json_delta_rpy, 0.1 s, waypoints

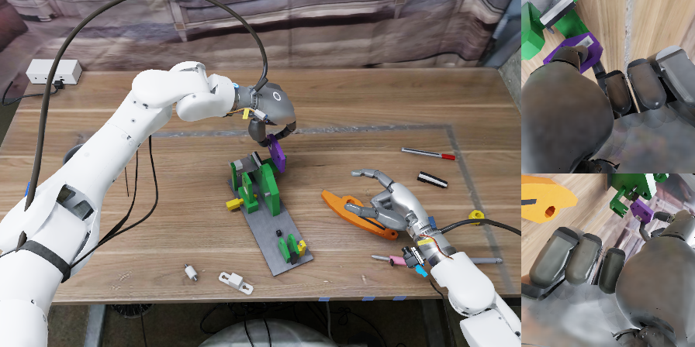R 487 -178 138, 27 94 -20, -93 31 20, 85, tips -55 -113 235, -55 -217 236, -14 -141 137, 7 -140 130, 21 -146 122. L 628 -15 154, 19 13 -97, 63 -78 2, 8, tips -54 161 215, -55 177 215, -25 149 131, -6 151 126, 10 156 118. Camera 37 28 877, 57 -1 -82, -3 -100 0

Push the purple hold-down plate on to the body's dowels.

{"right": {"position": {"x": 0.0, "y": -0.1, "z": -0.1}, "rotation": {"roll": 0.0, "pitch": 0.0, "yaw": -0.1}, "grip": 0.93, "thumb": {"thumb_x": 0.0, "thumb_y": -0.1, "thumb_z": 0.0}, "index": {"index_x": 0.1, "index_y": 0.2, "index_z": 0.1}}, "left": {"position": {"x": -2.0, "y": -0.2, "z": -11.0}, "rotation": {"roll": 0.1, "pitch": 0.5, "yaw": -0.1}, "grip": 0.00, "thumb": {"thumb_x": -0.1, "thumb_y": -0.2, "thumb_z": 0.1}, "index": {"index_x": 0.0, "index_y": -0.1, "index_z": 0.0}}}
